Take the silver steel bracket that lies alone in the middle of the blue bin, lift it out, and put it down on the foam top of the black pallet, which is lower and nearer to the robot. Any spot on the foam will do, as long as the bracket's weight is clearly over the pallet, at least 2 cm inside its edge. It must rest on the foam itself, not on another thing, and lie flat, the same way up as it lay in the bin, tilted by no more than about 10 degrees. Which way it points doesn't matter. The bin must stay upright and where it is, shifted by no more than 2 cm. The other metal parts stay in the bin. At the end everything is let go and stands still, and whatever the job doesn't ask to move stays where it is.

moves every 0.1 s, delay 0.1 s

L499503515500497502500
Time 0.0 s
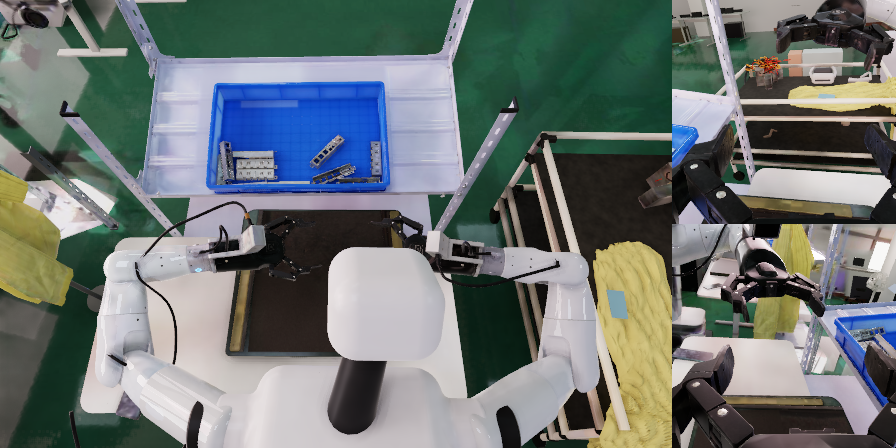C565 R509715340402509516514484598095e615719275 L490722344598511519518507402095e387721277

L499505530499493504500
L498506545499490506500
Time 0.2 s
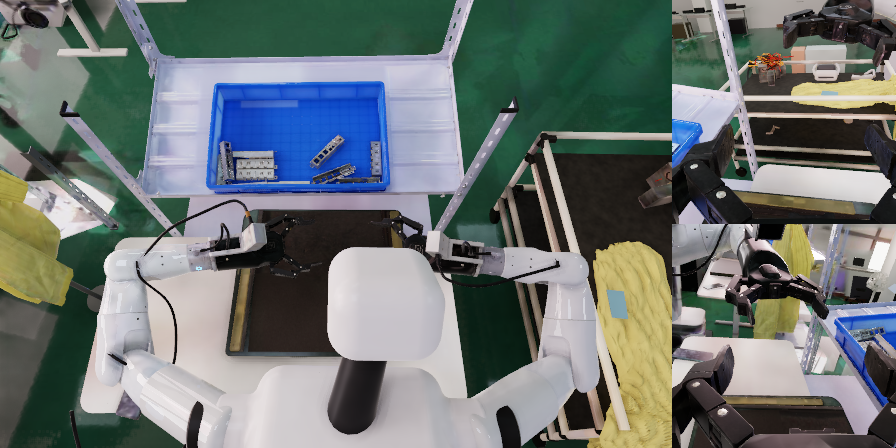C565 R509715340402509516514484598095e615719275 L490723345597513520519506402095e387721278

L498508552500488508500
L498509556500487508500
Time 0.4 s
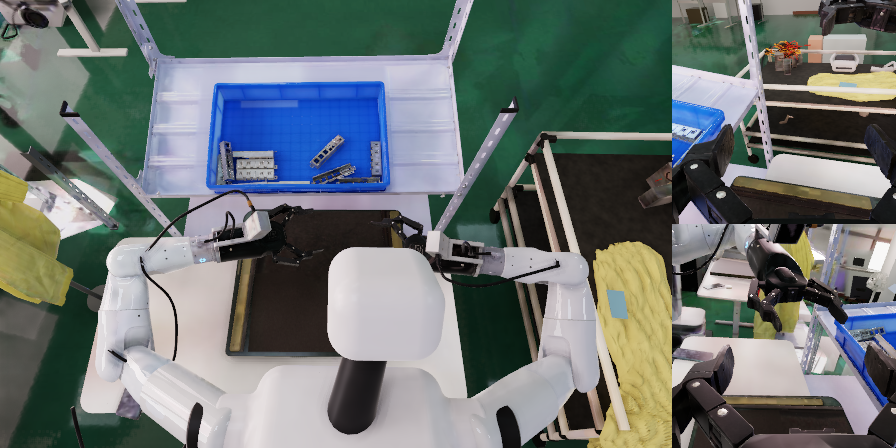C565 R509715340402509516514484598095e615719275 L489725357594519529529506404095e388720280

L499508555499488508500
L499510555498488508492
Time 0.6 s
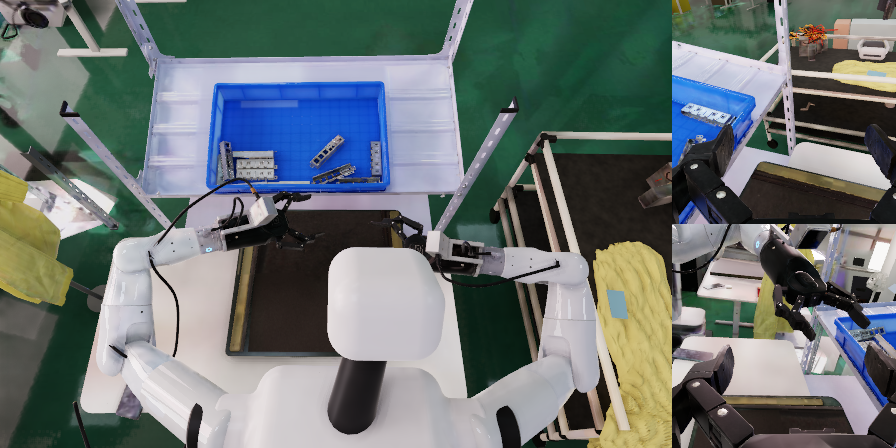C565 R509715340402509516514484598095e615719275 L488729369589525538537506407095e389718283

L500508555499489507492
L500510554499489507486
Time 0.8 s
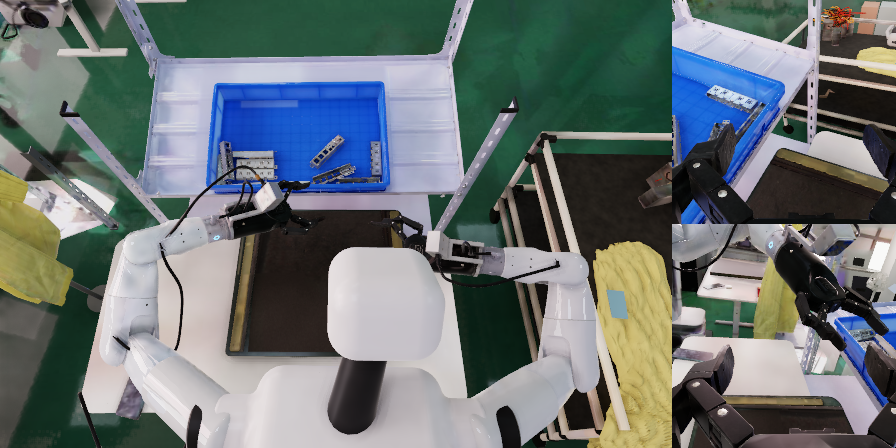C565 R509715340402509516514484598095e615719275 L488732380584531545545506411091e390716288

L500511554498488507491
L500512553498488507487
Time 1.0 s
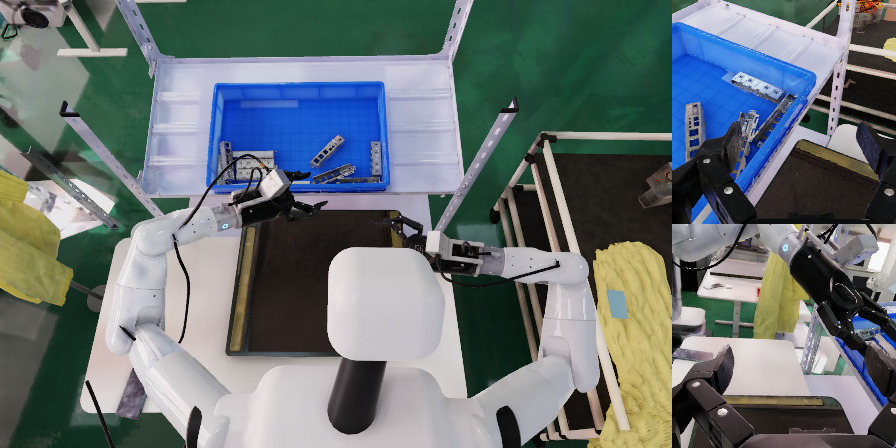C565 R509715340402509516514484598095e615719275 L487736391578537551553506415083e393715293

L501513553498488507491
L502515552497489507487
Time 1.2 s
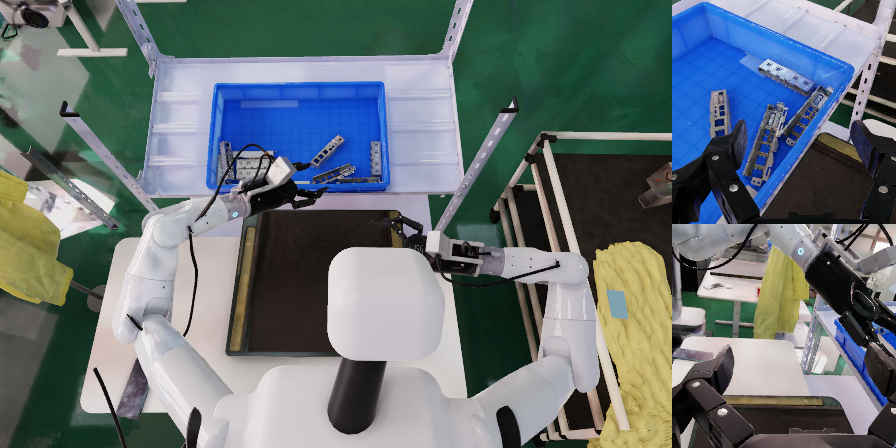C565 R509715340402509516514484598095e615719275 L486740402570543557561507421076e397713298

L503516551497489506491
L504516547497490505487
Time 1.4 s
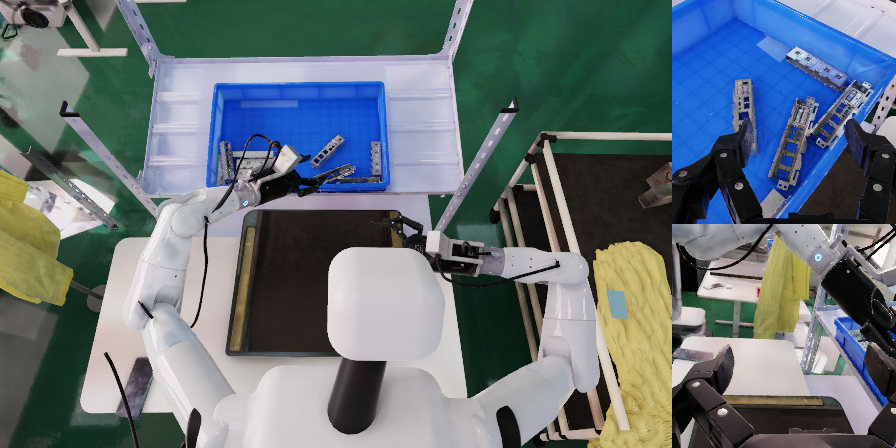C565 R509715340402509516514484598095e615719275 L486744410564547561565507425070e400711302

L505517541496491505491
L504516535496492504494
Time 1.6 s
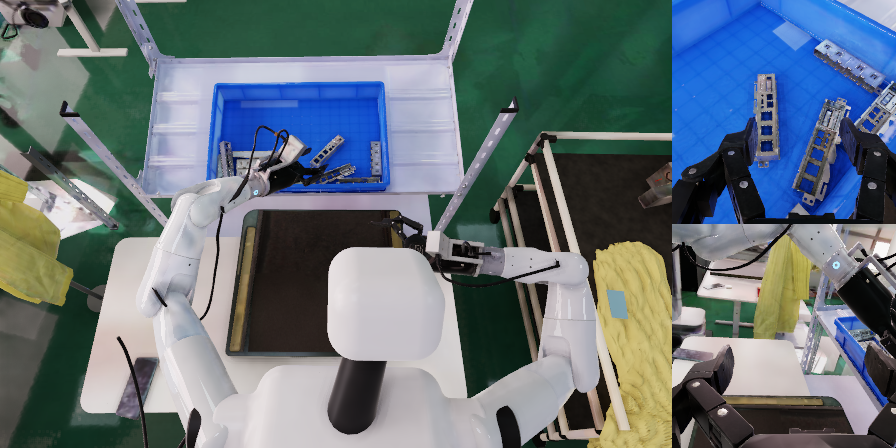C565 R509715340402509516514484598095e615719275 L485749422555552565573508432061e408709309

L505514530498494503500
L504513523498495502500
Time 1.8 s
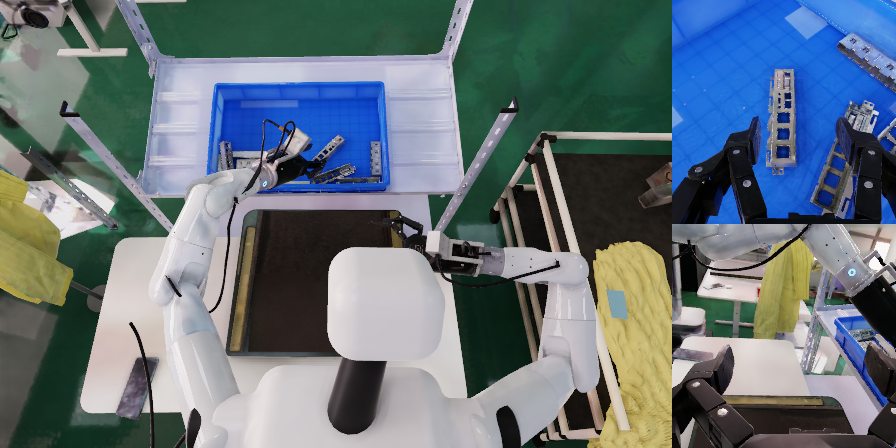C565 R509715340402509516514484598095e615719275 L485753429550556566576508436057e414707314

L504512517498495502500
L504504509
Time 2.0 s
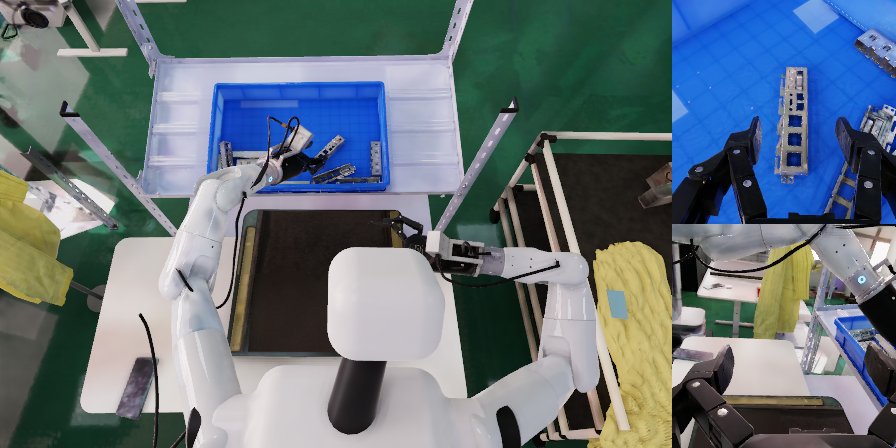C565 R509715340402509516514484598095e615719275 L485756433547558567579508439057e418707316

L504499503
L501498501
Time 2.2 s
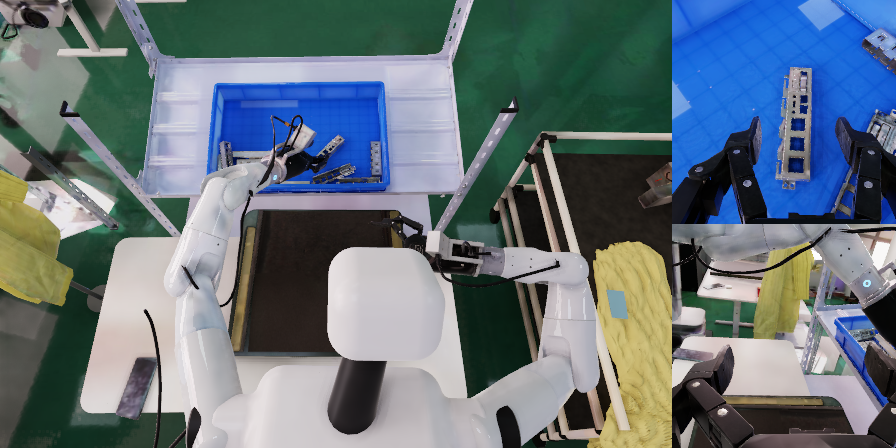C565 R509715340402509516514484598095e615719275 L486757434545558568579508440057e420706317

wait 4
L505512507
L510525512
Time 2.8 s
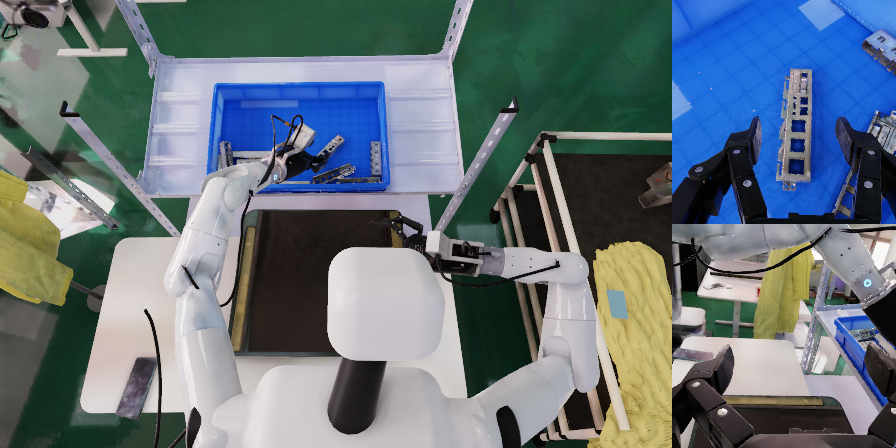C565 R509715340402509516514484598095e615719275 L486757436545558568579509440057e421706317

L511523507
L510520505
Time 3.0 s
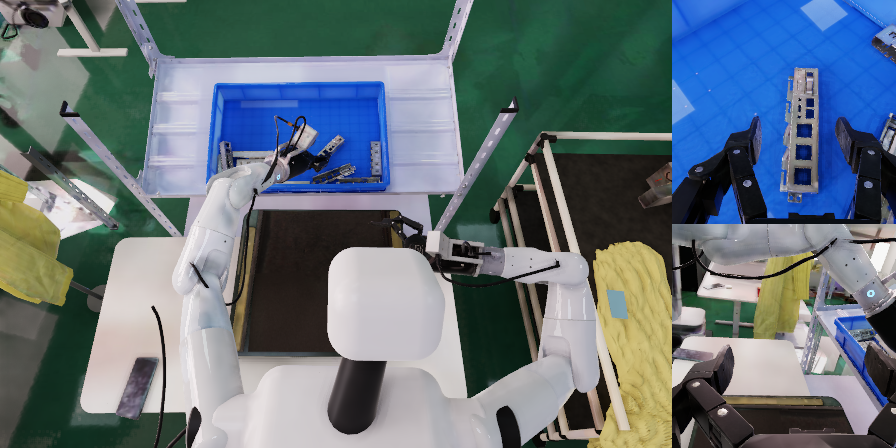C565 R509715340402509516514484598095e615719275 L487762438545558568579510440057e425708318

L509518508
L508517506
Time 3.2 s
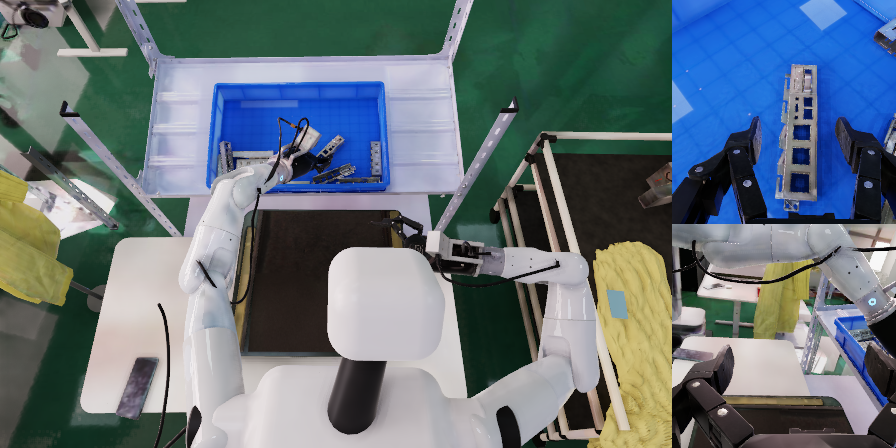C565 R509715340402509516514484598095e615719275 L489765440545558568579510440057e428708319

L507512503
L504505501499500499460
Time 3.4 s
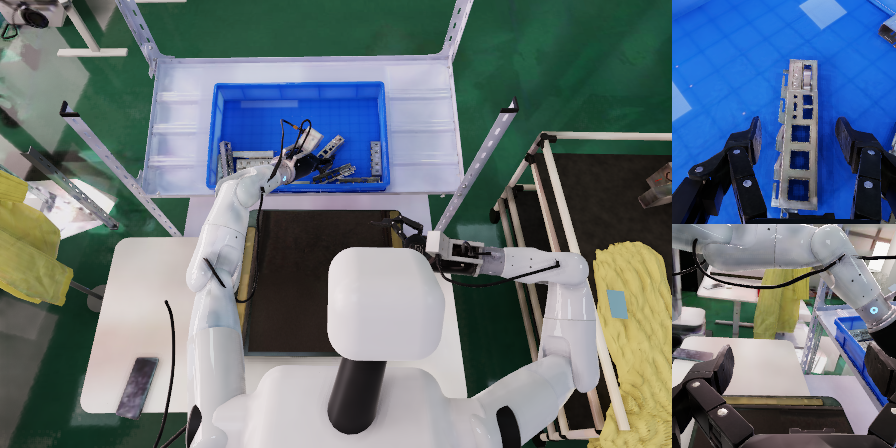C565 R509715340402509516514484598095e615719275 L490769441545558568579509440057e430709320

L502501500499500499460
L501499500500500500460
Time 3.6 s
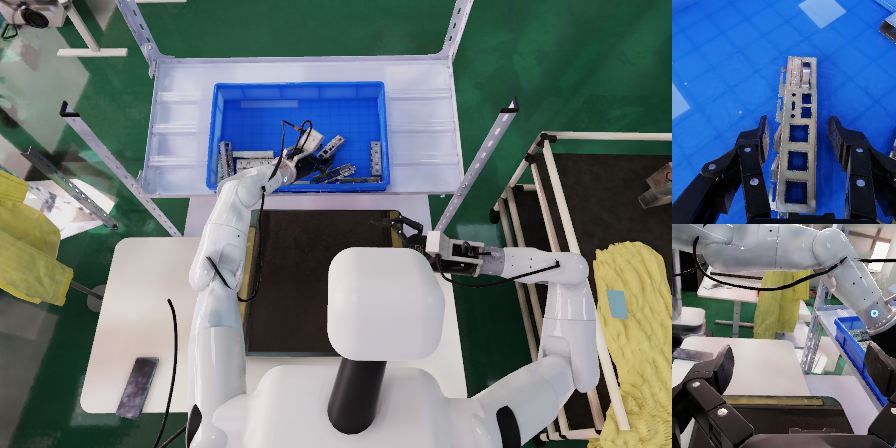C565 R509715340402509516514484598095e615719275 L490770441545558568579509440036e432709320

L501499500500500500473
L501501499500501500474
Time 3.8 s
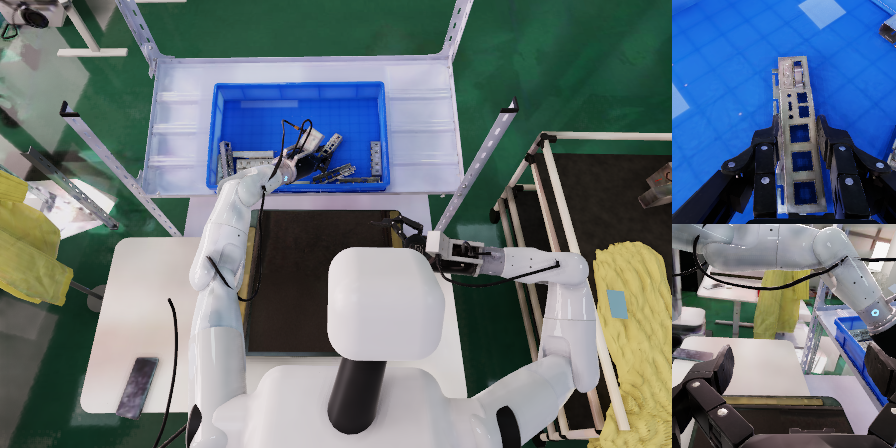C565 R509715340402509516514484598095e615719275 L491769441545558568579509440027e432709320

L500501500500500500474
L499489497
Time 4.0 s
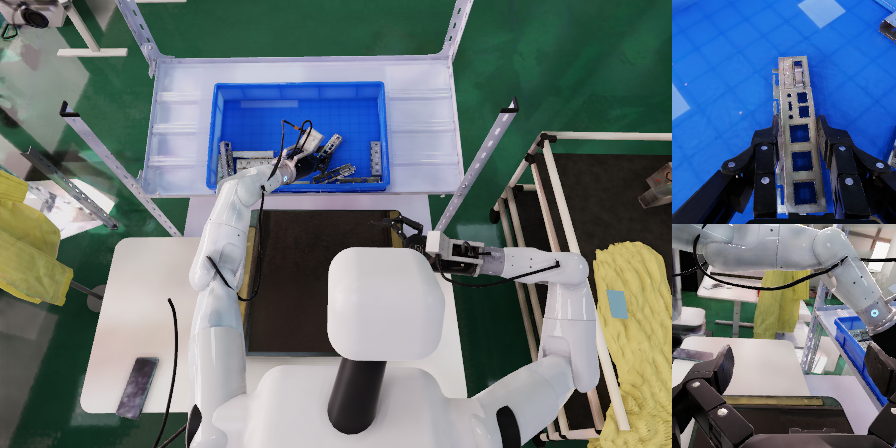C565 R509715340402509516514484598095e615719275 L490770441545558568579509440027e432709320

L497480494
L488468488500501501490
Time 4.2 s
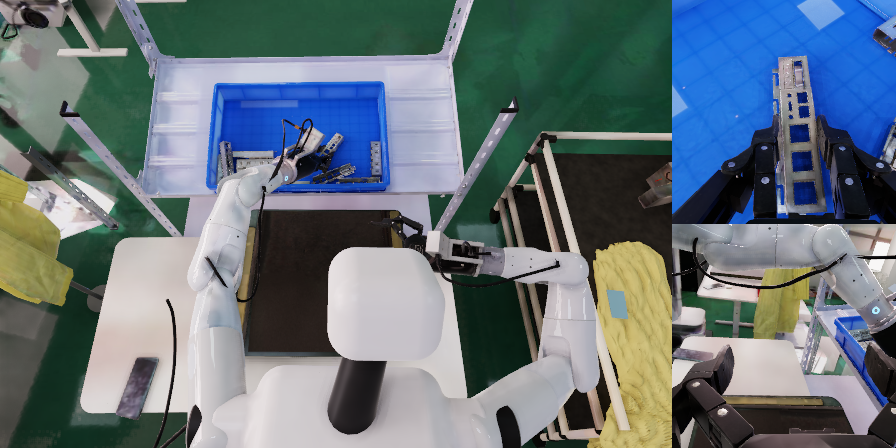C565 R509715340402509516514484598095e615719275 L491767440546558567579508440027e430708320

L483459482500502501490
L477457477501503501490e459481488
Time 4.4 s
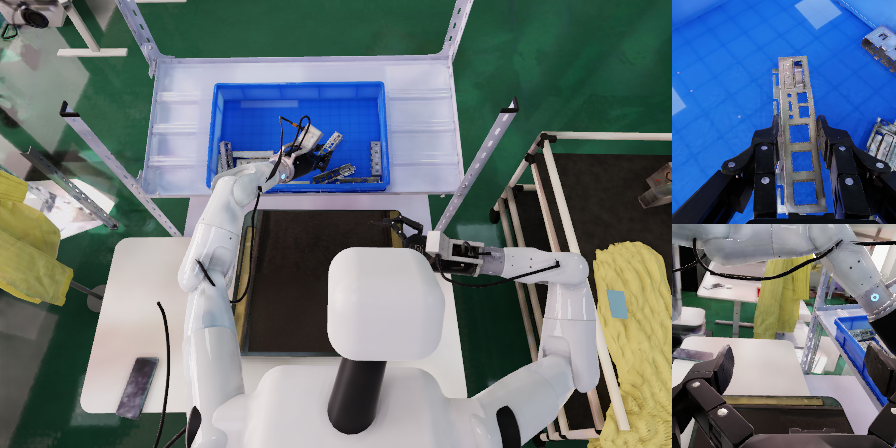C565 R509715340402509516514484598095e615719275 L491763437546559567579507439027e427707319

L473461472501504501490e457482484
L478478483
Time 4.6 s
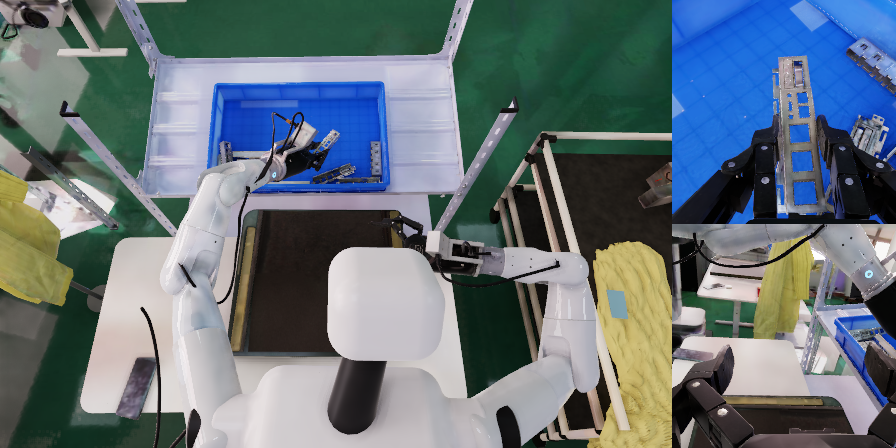C565 R509715340402509516514484598095e615719275 L487752431548558565577507436027e418702317

L488492497
L498499500
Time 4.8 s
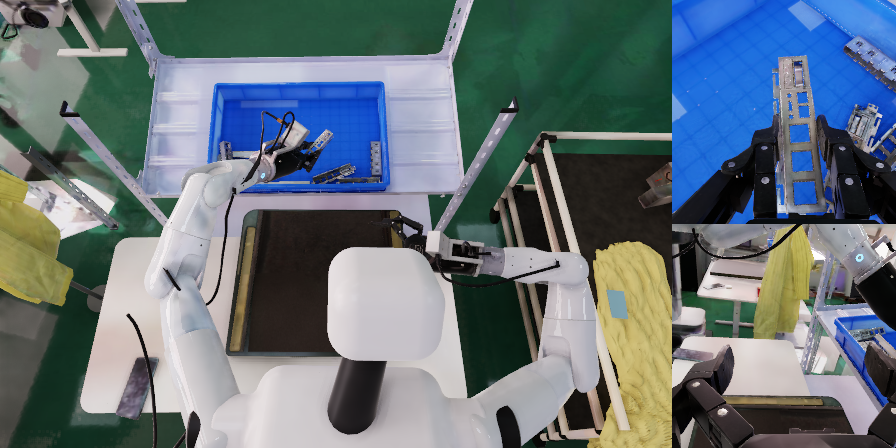C565 R509715340402509516514484598095e615719275 L483748428548558565576508436027e413701315

hold
hold
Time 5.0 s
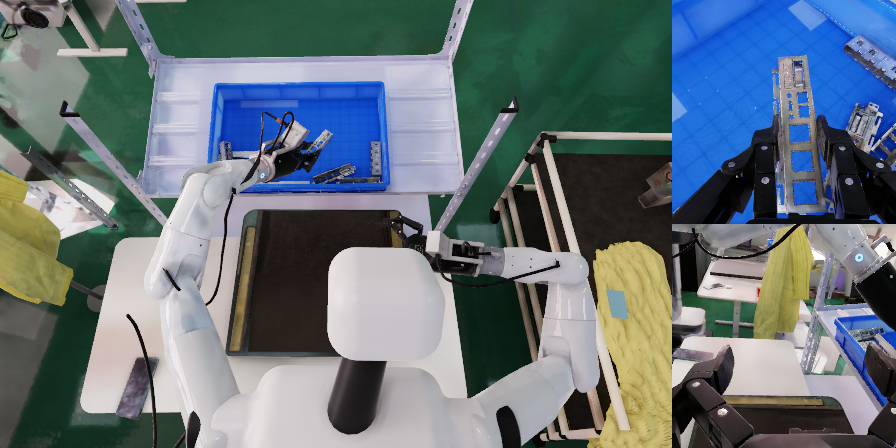C565 R509715340402509516514484598095e615719275 L483748428548558565576508436027e413700315

L494494486500502500490
L488489472499505500490
L479488459499507500490
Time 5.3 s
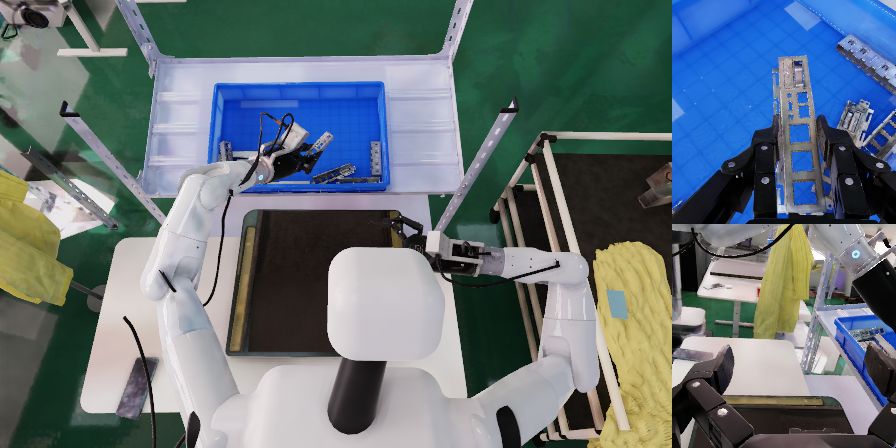C565 R509715340402509516514484598095e615719275 L483747426550558564575508434027e411700314

L475489452498509500490
L473495447498509500490
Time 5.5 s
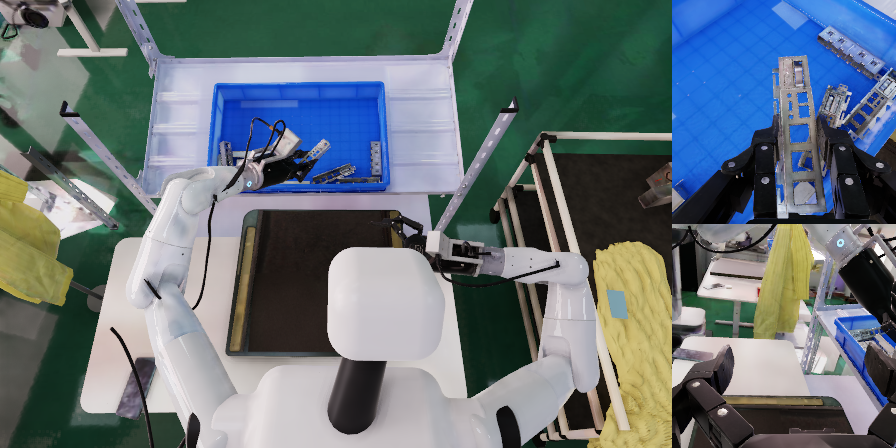C565 R509715340402509516514484598095e615719275 L479743415555559559569508428027e404699309

L473500447498507500490
L475510446498507501490
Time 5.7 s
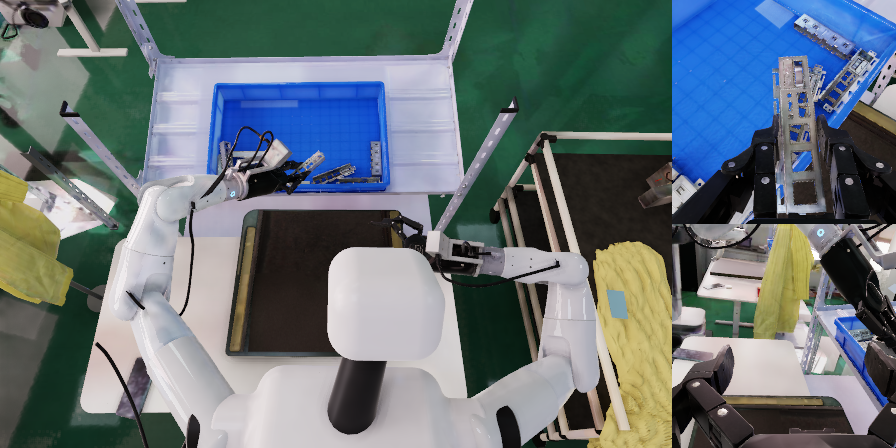C565 R509715340402509516514484598095e615719275 L475742404559559555564507424027e397699304

L476518446497508501490
L479531451497507501490
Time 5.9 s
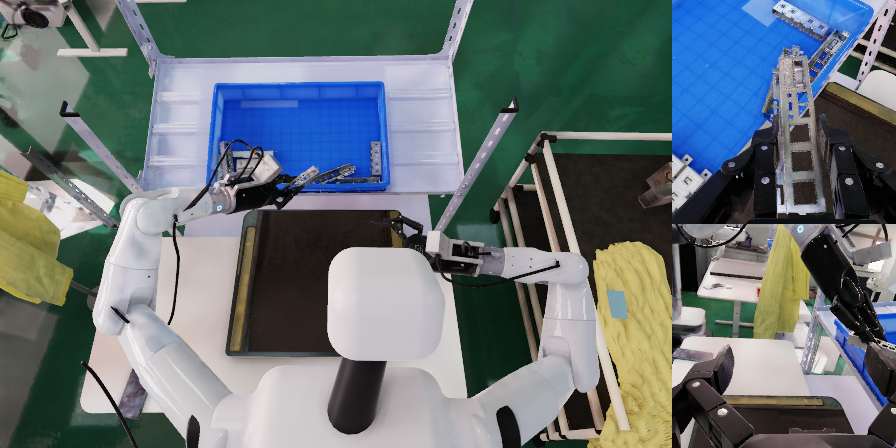C565 R509715340402509516514484598095e615719275 L471743393562560550559506420027e391700297

L482540458497505500490
L488553467497504501490
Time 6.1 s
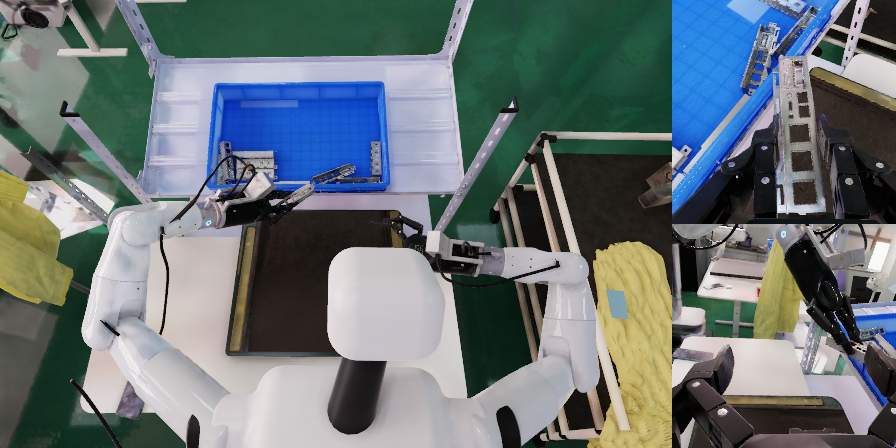C565 R509715340402509516514484598095e615719275 L468747386564561547556506417027e388702292

L493559476496502501490
L500562484496500500490
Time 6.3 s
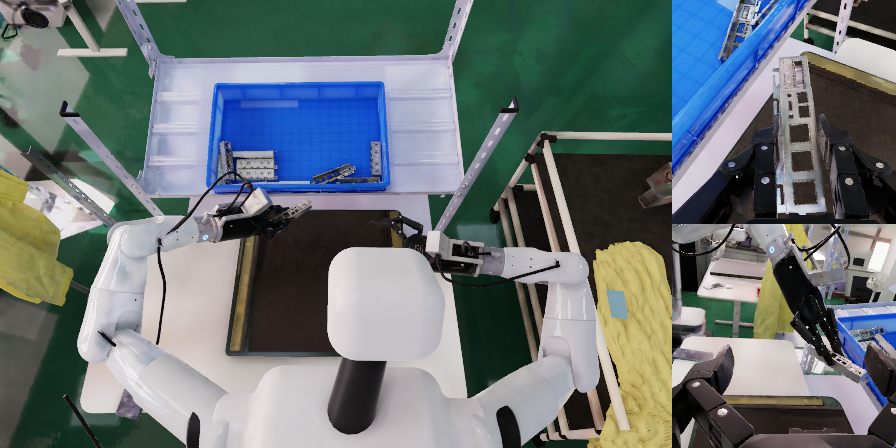C565 R509715340402509516514484598095e615719275 L466759378565562544552506415027e385706286

L502562490497498500490
L505564492497496500490
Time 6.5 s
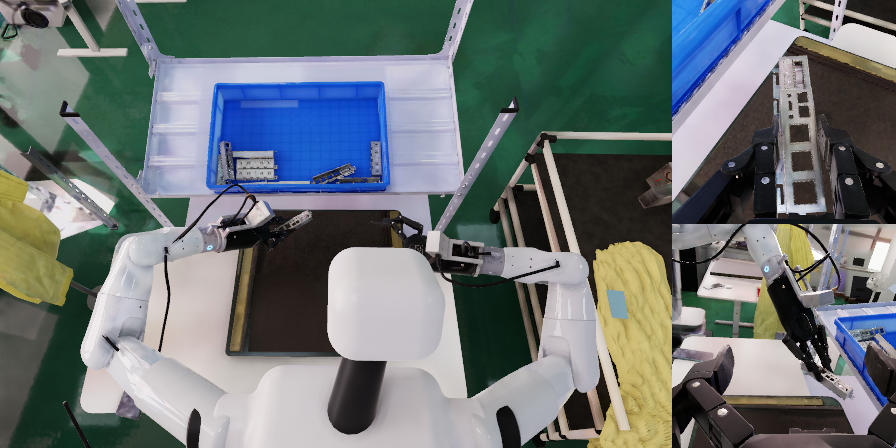C565 R509715340402509516514484598095e615719275 L465771376565563543552504415027e385711283

L507564493497495500490
L509564493497495500490
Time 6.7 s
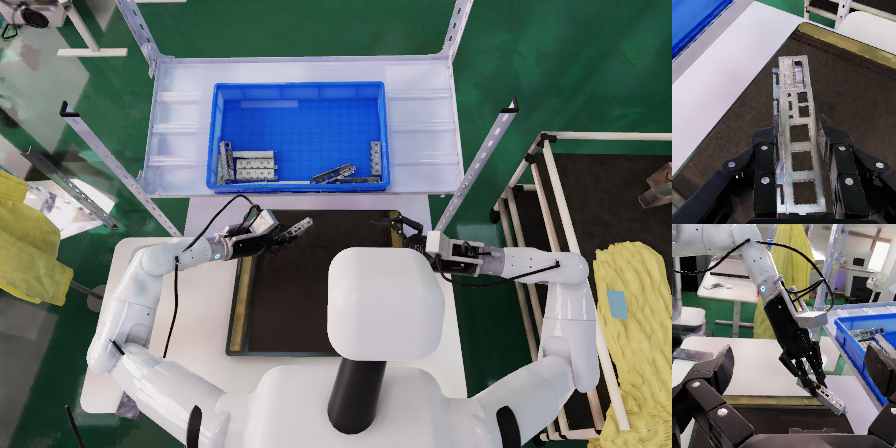C565 R509715340402509516514484598095e615719275 L466783376563563545555504417027e386716281

L509564495497495501490
L508563496496495501490
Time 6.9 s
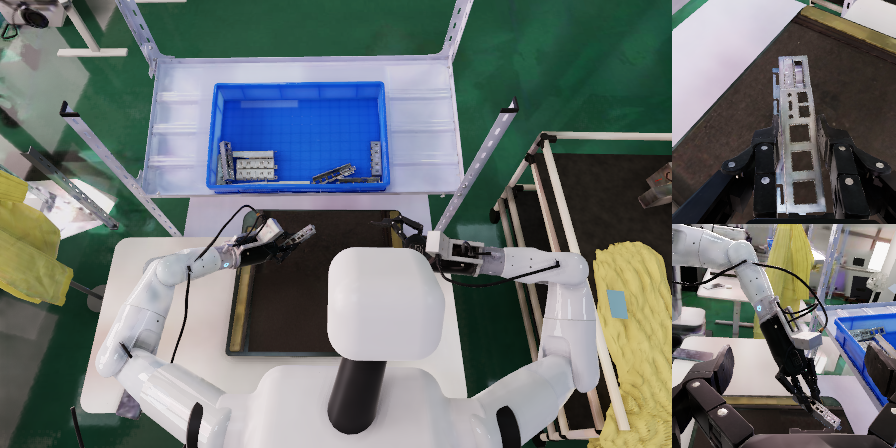C565 R509715340402509516514484598095e615719275 L467795375561564546558503419027e389721279

L509561496497495500490
L508555497498494500490
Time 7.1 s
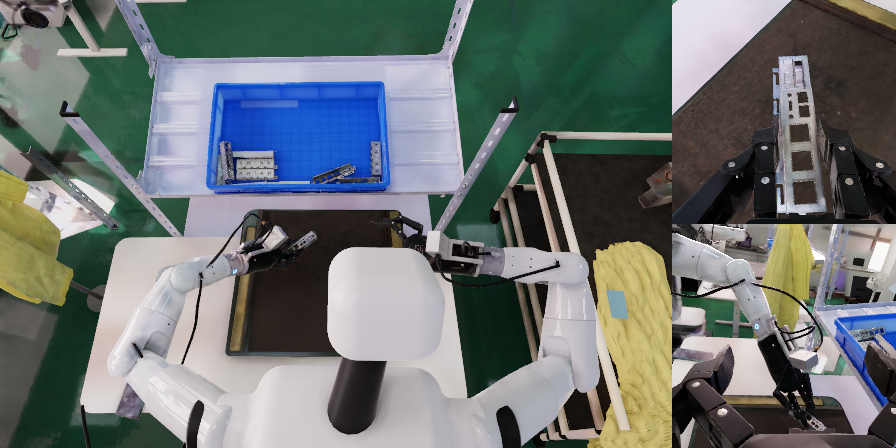C565 R509715340402509516514484598095e615719275 L468807375559566547561502421027e392727279

L507552496497494500490
L505543497498497499490
